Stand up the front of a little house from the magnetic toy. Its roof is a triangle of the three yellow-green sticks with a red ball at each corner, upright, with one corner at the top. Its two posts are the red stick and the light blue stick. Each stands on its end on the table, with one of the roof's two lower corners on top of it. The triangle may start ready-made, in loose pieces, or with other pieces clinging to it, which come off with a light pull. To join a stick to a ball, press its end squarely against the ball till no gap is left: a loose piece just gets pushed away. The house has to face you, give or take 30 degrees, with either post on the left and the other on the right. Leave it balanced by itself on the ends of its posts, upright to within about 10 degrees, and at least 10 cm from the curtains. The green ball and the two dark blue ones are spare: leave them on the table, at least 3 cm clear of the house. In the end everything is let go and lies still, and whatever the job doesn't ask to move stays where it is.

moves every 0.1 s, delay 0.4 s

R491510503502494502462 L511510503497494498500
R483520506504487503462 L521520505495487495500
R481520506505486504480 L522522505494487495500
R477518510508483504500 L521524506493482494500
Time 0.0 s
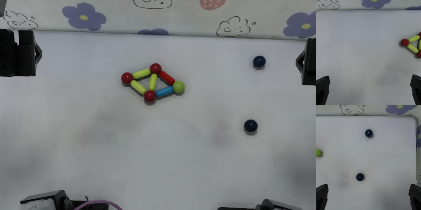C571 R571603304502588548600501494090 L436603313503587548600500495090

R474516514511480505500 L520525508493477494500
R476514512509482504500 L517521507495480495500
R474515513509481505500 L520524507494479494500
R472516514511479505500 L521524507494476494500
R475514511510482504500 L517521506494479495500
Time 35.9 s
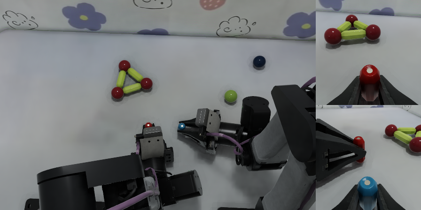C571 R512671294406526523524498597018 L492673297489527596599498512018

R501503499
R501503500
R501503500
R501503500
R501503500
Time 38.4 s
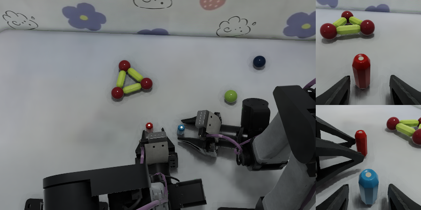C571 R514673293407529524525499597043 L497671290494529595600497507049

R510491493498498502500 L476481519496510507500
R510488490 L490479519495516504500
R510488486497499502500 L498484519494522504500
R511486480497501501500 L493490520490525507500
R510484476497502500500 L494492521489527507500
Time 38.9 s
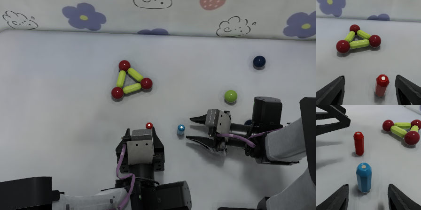C571 R519670293408529525525498597043 L486660292497533594600499504056

R509483472496502500500 L497494520489531507500
R508486468494502500500 L497502516489535508500
R507488466492502499500 L498508512491538507500
R507488464492502499500 L502509510494541505500
R506490465492502498500 L505508511497540502500
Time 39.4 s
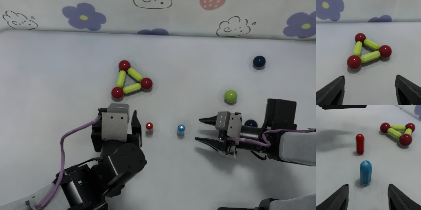C571 R524665290409531528527494596043 L476653303510543590599499490056

R505492467491502498500 L508504512499537500500
R502494472491501499500 L513494513504532498500
R501495477492501500500 L514485516509528497500
R500496482493500500500 L512481518513523497500
R500496486495500500500 L508485517511518498500
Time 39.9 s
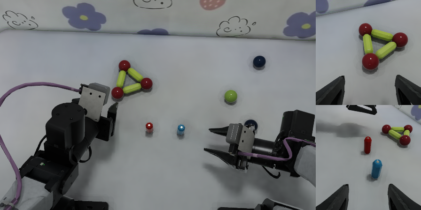C571 R528659281412534532532494595043 L464663310530563572592500462056

R500496488495500500500 L506486516511515498500
R501496491496501500500 L505485516511513498500
R501496492496501500500 L504485516511511499500
R501496493496501500500 L503486515510510499500
R501496493496501500500 L502487515510509499500
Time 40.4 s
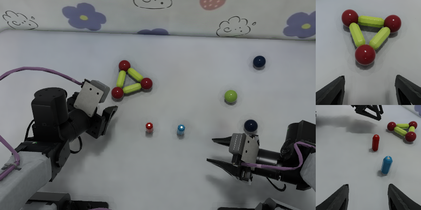C571 R529658276412536532533497594043 L465667312545565561582496443056

R501496494496501500500 L501487515510508499500
R500497495497500501500 L502486513510507499500
R500497496497500501500 L503484512510506499500
R500497497497500501500 L503483511510505499500
R500497498497501501500 L503484511510504499500
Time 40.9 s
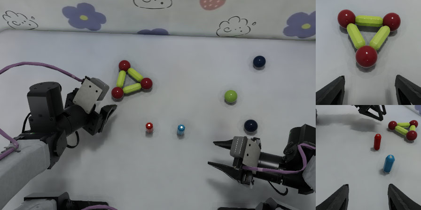C571 R529657275413537532533497594043 L465668314550565558578495438056

R500498498497501501500 L503485511509503499500
R500499498 L503484511509503499500
L502486509508503499500
L501490507506502499500
L501494504503501499500
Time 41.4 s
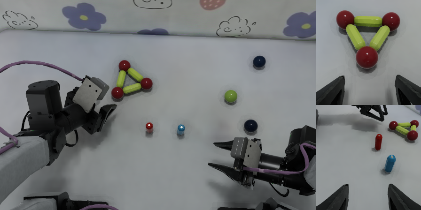C571 R529657274413537532533498594043 L465668314551564558576496436056

L501497501
hold
hold
hold
L505510504
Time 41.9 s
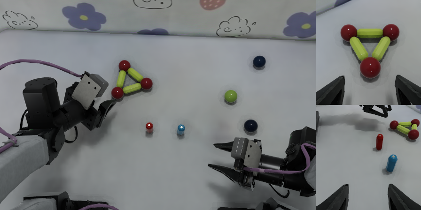C571 R529657273413537531534500594043 L465665317554559560575500434056

L509517508500500500500
L510522510
L508521510
L504515511
L503513510501497501500
L501510508501497501500
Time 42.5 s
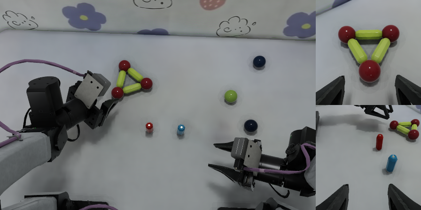C571 R529657273413537531534500594043 L467667318555559559573499432056

L500509506500497501500
L500509506500497501500
L501511506499497501500
L501513505499497501500
L501513505499497501500
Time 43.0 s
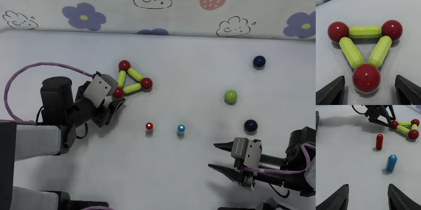C571 R529657273413537531534500594043 L470673321556558559573499431056

L499509503499497501500
L499506503499497501500
L498504502499497501500
L498506501498497502500
L498507499498497502500
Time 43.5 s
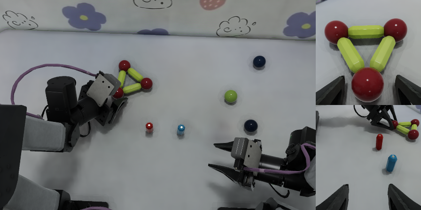C571 R529657273413537531534500594043 L471675322556558559573499431056

L498507498498497502500
L498507498498498501500
L498506497498498501500
L498505497
L499502497
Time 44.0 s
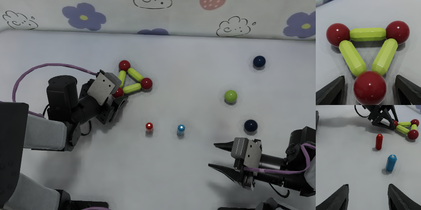C571 R529657273413537531534500594043 L472675323555557560573501432056

L500502497
L500502497
L501501498
hold
hold
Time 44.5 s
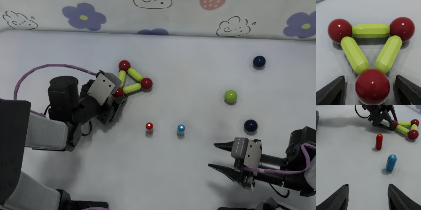C571 R529657273413537531534500594043 L471676323554559561575501433056

hold
hold
L500500500500500499460
L500500500500500499460
L500500500499500500463
L500500500499500500465
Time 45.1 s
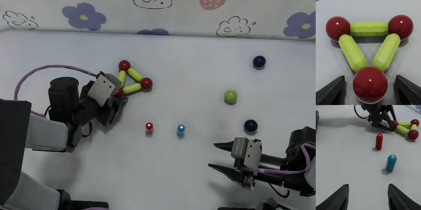C571 R529657273413537531534500594043 L471677323554559560574500433056

L500500500499500500465
L500500500499500500465
hold
hold
hold
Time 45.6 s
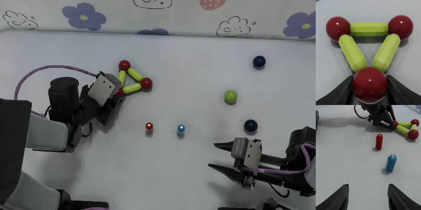C571 R529657273413537531534500594043 L471677323554559560575500433035

hold
hold
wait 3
L501491500496500504490
L501482501491500508490
L502477503487500512490
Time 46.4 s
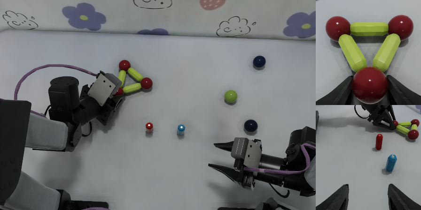C571 R529657273413537531534500594043 L471677323554559560574500433035

L501477504485500514490
L499487499481500517490
L497495493478499519490
L496495492478499520490
L495493493478499520490
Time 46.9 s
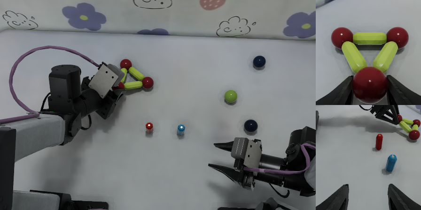C571 R529657273413537531534500594043 L473669325550566556574500433035

L494490494483499516490
L494489495488499511490
L494488493491499509490
L497484497493500507490
L499480501491500509490
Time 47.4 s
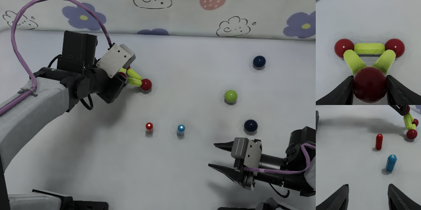C571 R529657273413537531534500594043 L475661327534586537574500433035

L499480503488499512490
L504474496488496511490
L507468485489492508490
L513462474491488506490
L518458470492486505490
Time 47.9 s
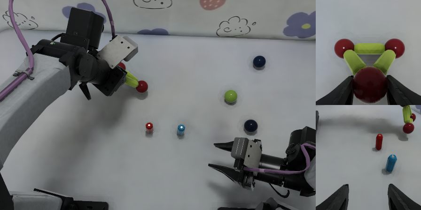C571 R529657273413537531534500594043 L474655326526593528574499433035

L521463469493481504490
L520469470493476504490
L519481469491473505490
L521487470491471505490
L513493480494477504490
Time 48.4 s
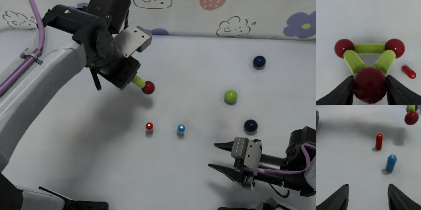C571 R529657273413537531534500594043 L481642319516597517579498439035

L514499483493476505490
L515502483492475506490
L520503482493476505490
L521505480495480504490
L515506483496483504490
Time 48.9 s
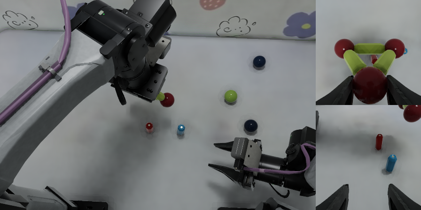C571 R529657273413537531534500594043 L492634306510599509592495462035

L512505489497486503490
L509507495498488503490
L507509498499491502490
L506509499500493502490
L506510499500495502490
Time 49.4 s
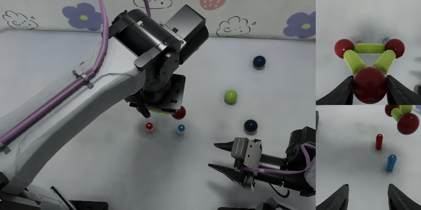C571 R529657273413537532534500594043 L499636298504600502598496481035

L506513499499496502490
L505515499499496502490
L504516499499496502490
L503513500499498502490
L503510502
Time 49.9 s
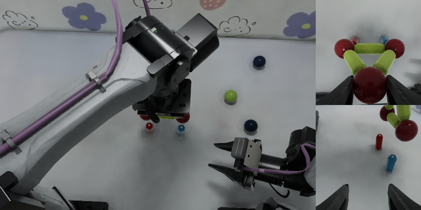C571 R529657273413537532534500594043 L502637296503600501599497490035

L502508503
L502507503
L502507502
L502506503
L501506502
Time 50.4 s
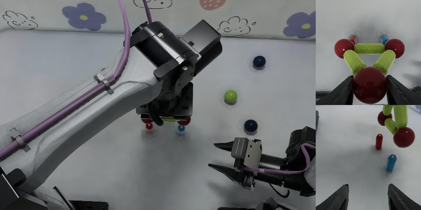C571 R529657273413537532534500594043 L502639295502600500600498493035

L501504501
hold
hold
hold
hold
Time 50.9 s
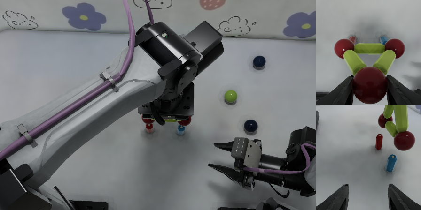C571 R529657273413537532534500594043 L503641295501600500600499493035

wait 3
L498500499499500501490
L496501497497500501490
L495501496496500501490
L495501494494501501490
L496501493495501501490
L496500495496501500490
L497499496497501500490
L497498496497501500490
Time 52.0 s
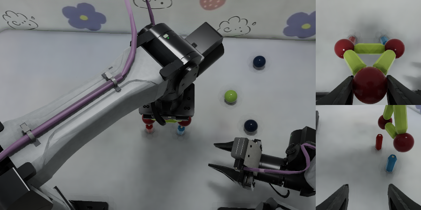C571 R529657273413537532534500594043 L503642295500600499600500493035

L497498496497501500490
L497498496497501499490
L498498497
L499498499
L500498499
hold
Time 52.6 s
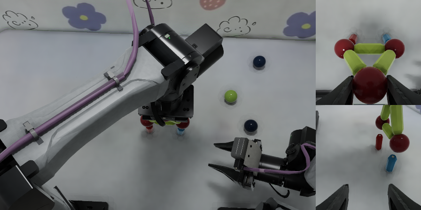C571 R529657273413537532534500594043 L502642294499600497600501493035

hold
hold
hold
hold
hold
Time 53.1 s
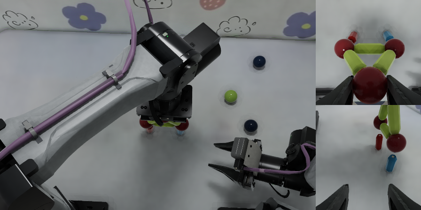C571 R529657273413537532534500594043 L502642293499600494600500492035

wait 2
L502501500
L503503499
L503506499
L504508498
L503510498
L503510498
L503510499
L503510499
L503508500
L503506500
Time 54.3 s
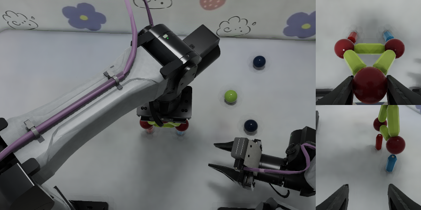C571 R529657273413537532534500594043 L502643293499600494600500492035

L503504499
L502504499
L501504498
L501503499
L501502499
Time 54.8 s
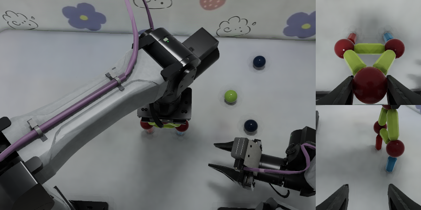C571 R529657273413537532534500594043 L502645293500600495600500492035

L501502499
hold
hold
hold
hold
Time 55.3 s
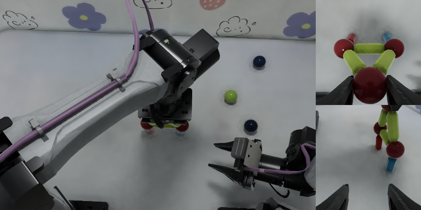C571 R529657273413537532534500594043 L502646293500600495600500493035

L501501500
L502502500
L501503500500501501490
L500504500
L499506500499500502490
L499507500
L498508499498500503490
L498509499498500503490
